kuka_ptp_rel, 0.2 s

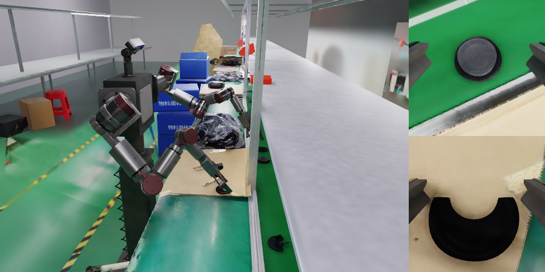R joints 130 -72 -110 -105 20 98 27, 469 -220 31, 60 16 -78, 26 -97 0, 81. L joints 24 83 -46 -65 -32 78 -29, 638 183 107, 53 -25 -81, -42 -91 0, 82. Camera 489 -1495 754, -10 93 -34, 99 11 0

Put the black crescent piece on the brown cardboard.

R: PTP_REL {A1 1.28, A2 -0.15, A3 0.78, A4 -0.76, A5 0.53, A6 2.21, A7 -0.35}
R: GRIP(82.6)
L: GRIP(82.6)
